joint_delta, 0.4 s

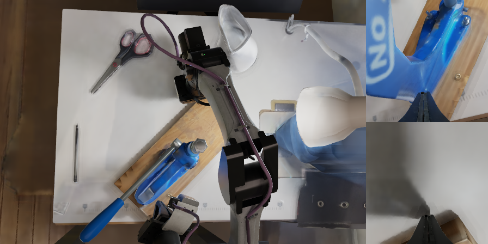R joints 13 135 107 -64 4 0, 431 -143 19, -3 -7 -100, 22 -97 6, 0. L joints -84 97 62 -55 -43 -57, 146 -41 110, 67 8 -74, -31 -88 -37, 0. Camera 212 26 1004, 14 -14 -98, -2 -99 14

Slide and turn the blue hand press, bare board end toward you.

R500500502498500500500 L489533497522449521500
